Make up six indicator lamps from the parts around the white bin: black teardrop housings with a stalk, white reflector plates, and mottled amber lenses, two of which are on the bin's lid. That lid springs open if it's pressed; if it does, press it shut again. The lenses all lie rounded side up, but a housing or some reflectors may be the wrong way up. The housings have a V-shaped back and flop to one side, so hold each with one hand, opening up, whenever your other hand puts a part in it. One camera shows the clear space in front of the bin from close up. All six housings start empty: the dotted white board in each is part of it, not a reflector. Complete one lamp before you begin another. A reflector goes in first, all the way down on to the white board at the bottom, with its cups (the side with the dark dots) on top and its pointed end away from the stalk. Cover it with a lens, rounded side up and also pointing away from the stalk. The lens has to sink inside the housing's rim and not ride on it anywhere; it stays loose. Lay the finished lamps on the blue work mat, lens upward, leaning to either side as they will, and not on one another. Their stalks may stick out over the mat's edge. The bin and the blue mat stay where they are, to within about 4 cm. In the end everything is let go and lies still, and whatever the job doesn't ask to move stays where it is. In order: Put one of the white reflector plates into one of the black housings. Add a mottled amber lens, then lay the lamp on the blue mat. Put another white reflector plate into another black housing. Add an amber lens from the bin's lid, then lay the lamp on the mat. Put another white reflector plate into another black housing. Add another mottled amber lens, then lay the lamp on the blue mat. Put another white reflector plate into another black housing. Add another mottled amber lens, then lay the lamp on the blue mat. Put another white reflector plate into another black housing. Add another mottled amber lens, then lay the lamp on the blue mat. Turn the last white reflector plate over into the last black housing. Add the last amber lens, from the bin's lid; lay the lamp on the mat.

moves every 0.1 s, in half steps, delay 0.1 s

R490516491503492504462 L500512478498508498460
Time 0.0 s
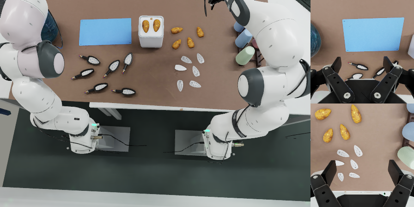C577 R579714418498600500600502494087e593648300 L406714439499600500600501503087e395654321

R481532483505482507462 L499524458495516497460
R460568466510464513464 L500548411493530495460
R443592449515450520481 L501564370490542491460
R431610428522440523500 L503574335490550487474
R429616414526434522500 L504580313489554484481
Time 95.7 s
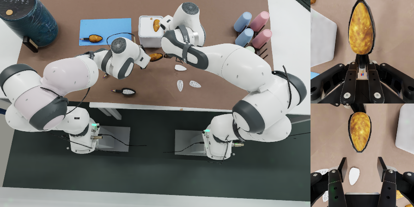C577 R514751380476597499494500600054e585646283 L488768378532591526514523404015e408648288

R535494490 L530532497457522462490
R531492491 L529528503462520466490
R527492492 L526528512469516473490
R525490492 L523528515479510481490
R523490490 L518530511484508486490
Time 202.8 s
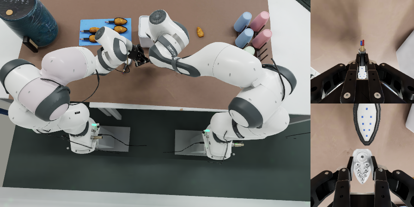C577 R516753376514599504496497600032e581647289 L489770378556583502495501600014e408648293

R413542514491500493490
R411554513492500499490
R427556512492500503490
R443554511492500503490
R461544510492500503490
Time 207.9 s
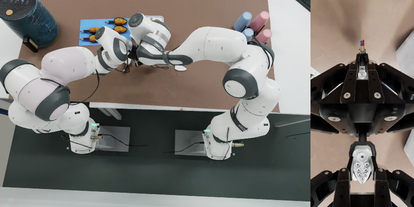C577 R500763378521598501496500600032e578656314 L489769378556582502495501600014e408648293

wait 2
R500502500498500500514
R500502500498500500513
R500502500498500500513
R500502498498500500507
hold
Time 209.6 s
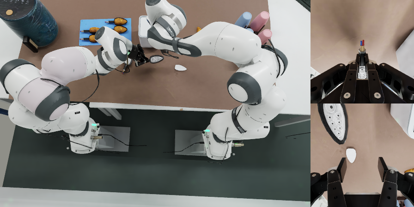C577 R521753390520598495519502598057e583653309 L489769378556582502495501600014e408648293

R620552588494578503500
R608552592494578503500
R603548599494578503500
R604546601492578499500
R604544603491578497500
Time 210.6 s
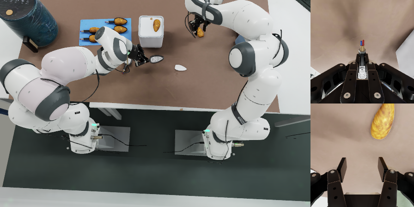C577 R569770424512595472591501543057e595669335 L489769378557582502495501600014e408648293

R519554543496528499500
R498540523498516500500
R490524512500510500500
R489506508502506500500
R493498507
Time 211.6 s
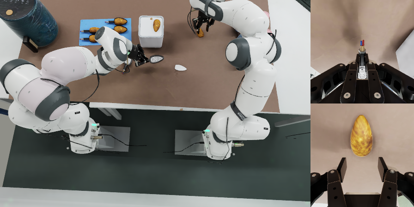C577 R574779431509594468596500529057e596679344 L489769378557582502495501600014e408648293

hold
hold
hold
R496514501
R496528501
R496536501
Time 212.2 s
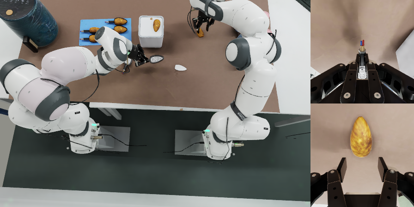C577 R574779432509594468596500528057e596680344 L489769378557582502495501600014e408648293

R498542498
R497538496
R497530496
R499520494
R499514494
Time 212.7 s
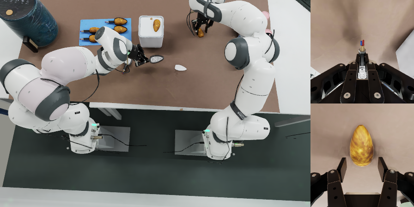C577 R573784432508594468596501527057e596682346 L489769378557582502495501600014e408648293

R501512494
R501512494
R501512494
R501510494
R499510494
R499508496
R502504498
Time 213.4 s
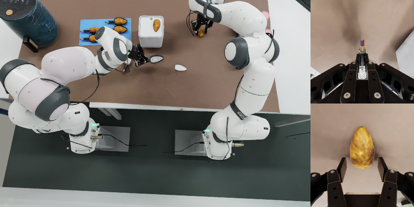C577 R573786432508594468596501527057e596682346 L489769378557582502495501600014e408648293

R502502500
hold
hold
hold
R500498500500500500460
R500498500500500500460
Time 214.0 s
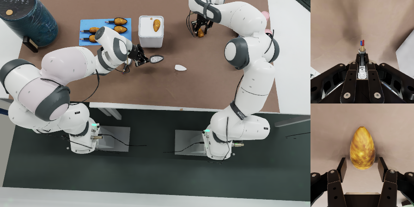C577 R573786431508594468596501527057e596682346 L489769378557582502495501600014e408648293

R500498500500500500460
R500498500500500500460
R500498500500500500460
R500498500500500500460
hold
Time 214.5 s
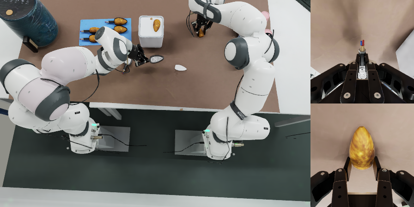C577 R573786432508594468596501527040e596681345 L489769378557582502495501600014e408648293

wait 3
R500472500
R500446500
R490410487502510498490
R479380473504520497490
R450390441508546499490
R427410415512568498490
R415438388514582498490
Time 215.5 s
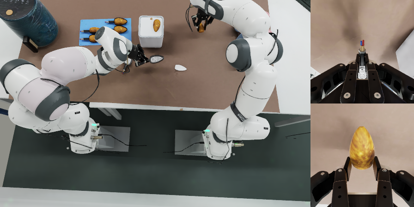C577 R569772431505596471599499513040e595675340 L489769378557582502495501600014e408648293

R413456376514590498490
R416464370512594500490
R420464369510596500490
R422462371507596503490
R423460375505596503490
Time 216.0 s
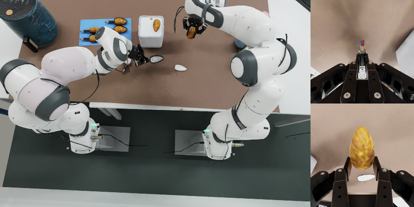C577 R551764415492597479592499461040e592659323 L489769378557582502495501600014e408648293

R421460377503596506490
R420460381501598508490
R420460383498598511490
R422458385496596513490
R426464395496588513490
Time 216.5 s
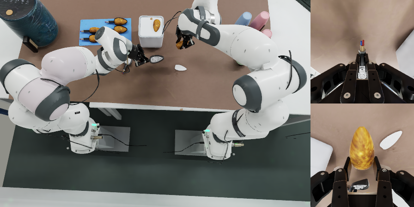C577 R531757393475596489546501411040e588648297 L489769378557582502495501600014e408648293

R430470404496580513490
R444488432497556509490
R456504456499534506490
R470510481501518504490
R477510494501508504490
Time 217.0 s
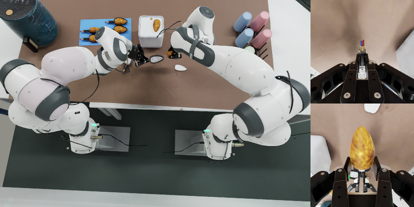C577 R519754379468595497507500400040e586646280 L489769378557582502495501600014e408648293

R484504499
R484500501
R486498500
R486498500
R486498500
R486498500
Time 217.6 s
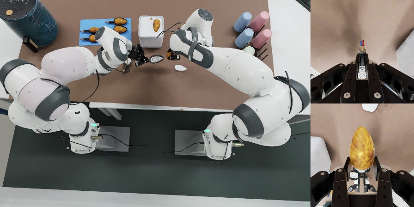C577 R518755379468595498505500400040e585646279 L489769378557582502495501600014e408648293

R488500502
R492500501
R496502501
hold
hold
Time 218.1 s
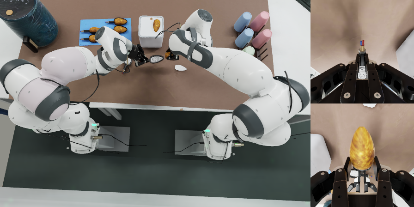C577 R517755379466594499504500400040e585646280 L489769378557582502495501600014e408648293

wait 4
R488498502501500492490
R476498502501500484490
R464498502502500473490
R456496505501500467490
R453496510500502465490
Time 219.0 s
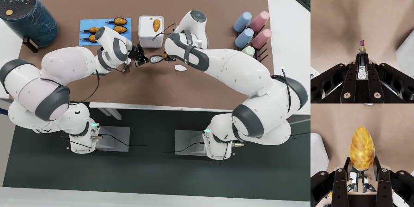C577 R514756377471596499505500400040e584646280 L489769378557582502495501600014e408648293

R456496513500502465490
R456502515499502468490
R456508515497502472490
R452522516497504480490
R448532517496504488490
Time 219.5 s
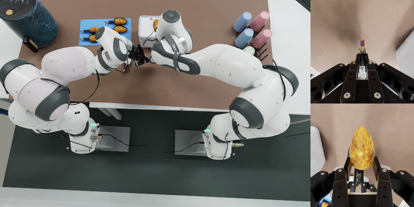C577 R503757376491600501506502400040e582647290 L489769378557582502495501600014e408648293

R460538515497504492490
R472538515497502494490
R484530515
R492522515501502494490
R498510514503502493490
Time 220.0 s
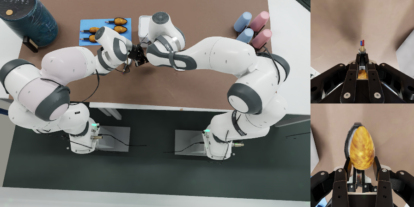C577 R496763377493600498506498400040e581650301 L489769378557582502495501600014e408648293

R500502514505502495490
R502498514505502495490
R504498513505502495490
R506498511505502493490
R506498511505502493490
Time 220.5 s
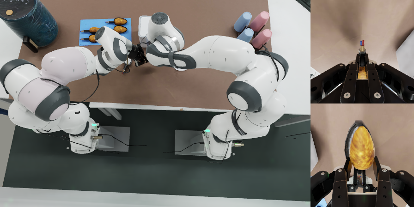C577 R495764377493600498506498400040e581651302 L489769378557582502495501600014e408648293

R504498510503502495490
R503500506
R503500506
R503502504
hold
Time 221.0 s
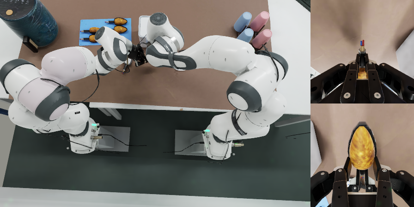C577 R496764378495600501505501400040e581651302 L489769378557582502495501600014e408648293

hold
hold
hold
hold
hold
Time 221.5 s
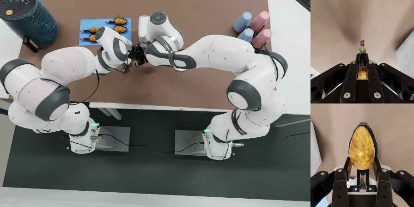C577 R496764379495600500505500400040e581651303 L489769378557582502495501600014e408648293

hold
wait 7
R502500498500500500514
R502498498500500500514
R502498498500500500514
R502498498500500500509
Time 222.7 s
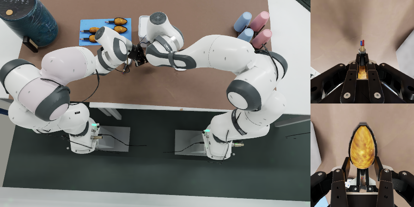C577 R496764378495600500505500400050e581651303 L489769378557582502495501600014e408648293

R502498498
R502498498
R498480498
R496460499
R530434499
R565414500
R601424500 L502502502509496492490
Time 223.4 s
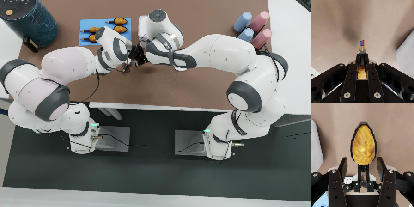C577 R497760379496600499504499400054e581650301 L489769378557582502495501600014e408648293

R624442502 L504504501516492485490
R613472498 L506506501527486477490
R578494491 L501512496527486481490
R557504489 L501512492532486483490
R533506489 L497510494528486485490
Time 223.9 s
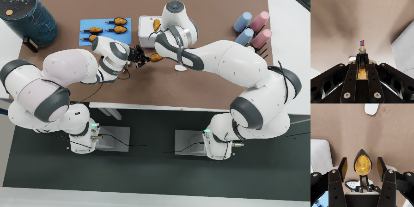C577 R513750381497600500504500400054e583647287 L491769379566574513489492599014e408648293

R525506492 L499510496533484480490
R522504496 L501512494533482478490
R518502497 L499512494528486483490
R514500498 L499510494522490486490
R512500496 L498508498516492487490
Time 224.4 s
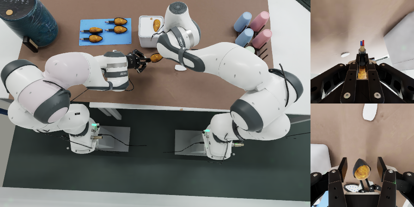C577 R516751380497600499504499400054e583647285 L492770379574557537475472593014e409648292

R510500496 L500506498513494490490
R510500496 L499508494507496493490
R510500496 L501508492
R510500498 L501508492
R506500499 L501508492
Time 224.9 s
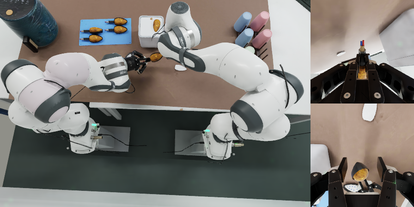C577 R517751379496600499504499400054e583647284 L491770380575550543470467590014e409648292

L500508490
L501508492
R496502501 L501506494
R496502501 L500504498
hold
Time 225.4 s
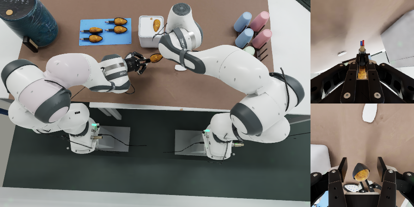C577 R518751379496600500505500400054e583646282 L492771379575550543470467590014e409648292

hold
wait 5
L494486499489504510490
L486472498479508520490
L477460498470512527490
L470442505471510533490
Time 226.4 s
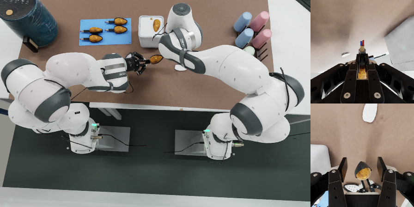C577 R518751379496600500505500400054e583646282 L491772378575556535476474593014e409648292

L473440507482504529490
L475434506484504529490
L468434501480506536490
L462428504480508542490
L456430505483506545490
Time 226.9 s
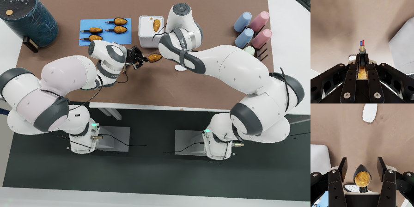C577 R518751379496600500505500400054e583646282 L487766378565574516489488599014e409648284

L446422507487508555490
L449434508492504548490
L433438521521502564490
L420448531547504579490
L410450533570508594490
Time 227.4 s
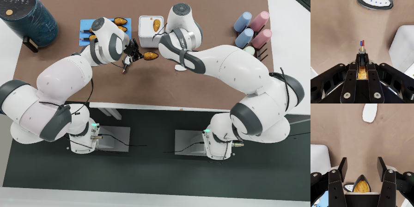C577 R518751379496600500505500400054e583646282 L479758379539592506501493600014e411650275

L403444538588508601490
L393446550585506587490
L378452561577502575490
L363462581557498549490
L362468598539496530490
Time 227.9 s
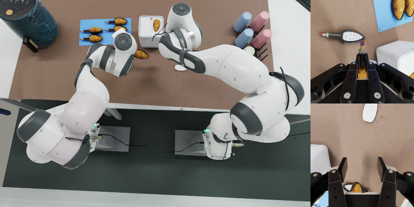C577 R518751379495600500505500400054e583646283 L465755385494592540521462590014e424659257

L376486609521496503490
L395506614507498481490
L413530622495496456490
L431554625483496436490
L442574629479496422490
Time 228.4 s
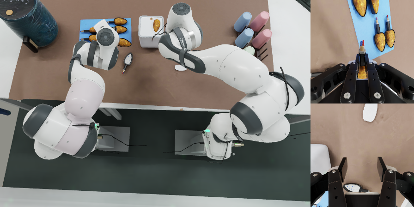C577 R517751379495600500505500400054e583646283 L440755403492588547516455588014e425657267

L451584636476494417490
L474604614483496434490
L494618590491496455490
L514598563500496476490
L525570542504496489490
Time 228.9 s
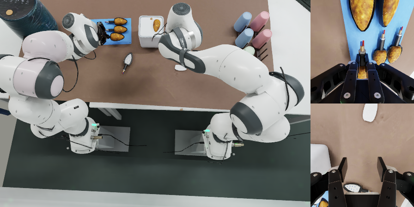C577 R517751379495600500505500400054e583646283 L428775419528590533497466594014e399649305

L522530533508496497490
L515504528510496500490
L508488527510498500490
L508488523508498501490
L508490523508498501490
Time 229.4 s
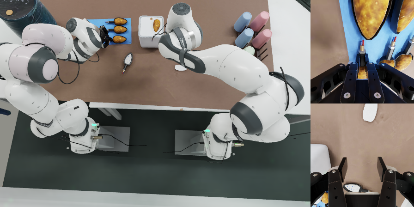C577 R517751379495600500505500400054e583646283 L430784421531589533495467594014e392653318

L508490523509498503490
L508490523509498503490
L508490523508498501490
L508490523508498501490
L508490523508498501490
L508490521506498501490
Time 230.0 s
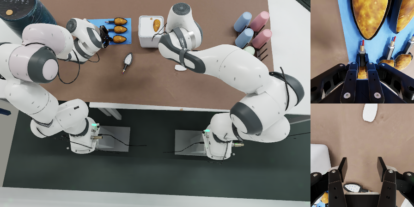C577 R517751379495600500505500400054e583646283 L430784421531589533495466594014e392653318

L507490517
L504492512
L497492507
L494496501
L494498499
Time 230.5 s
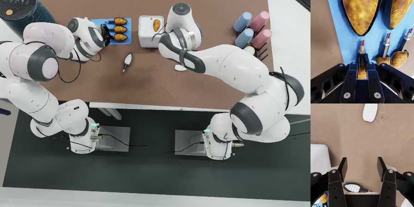C577 R517751379495600500505500400054e583646283 L432783424531588536495464593014e392654320

L495498497
L499498496
L499498496
L499498496
L499498496
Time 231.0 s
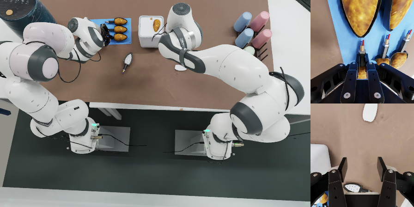C577 R517751379495600500505500400054e583646283 L431783424531588536495464593014e392654320

L499498496
L499498496
L497498496
L497496496500500502516
L497496496500500502516
L497496496500500502516
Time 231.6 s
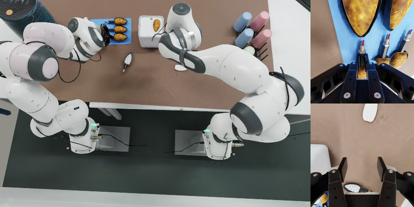C577 R517751379495600500505500400054e583646283 L431783424531588536494464593014e392654320

L497496496500500502508
R516518497500506500495 L492476491
R531534493500512500495 L490454486
R563572486500524502500 L493418471500508500500
R590602481503534504500 L497388458500516498500
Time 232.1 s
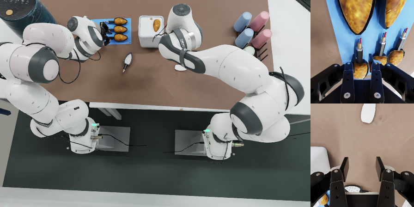C577 R518752378496600499503499400049e583646283 L431781425530588537494463593030e393653318

R600620480503536506500 L523388444501540494500
R604620479505536503500 L550400433507562493500
R577596485507526503500 L572418429512576488500
R549572492506518501500 L582432432515582483500
R524546498504510501500 L589436439519582479500
